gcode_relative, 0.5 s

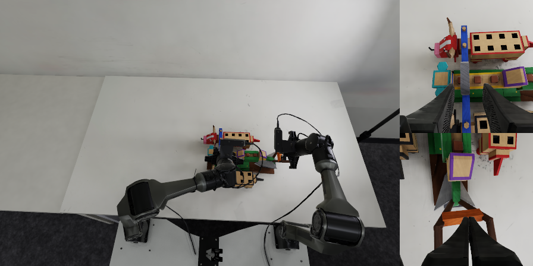R 299 -286 163, 28 17 -94, 96 -3 28, 0. L 276 -38 174, 65 -2 -76, -4 -100 -2, 33. Camera -81 34 996, 48 3 -88, 4 -100 -1

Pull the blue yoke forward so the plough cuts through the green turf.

T2 G91 G1 X16.3 Y3.9 Z-20.8 A-0.4 B0.1 C1.3 S31.7
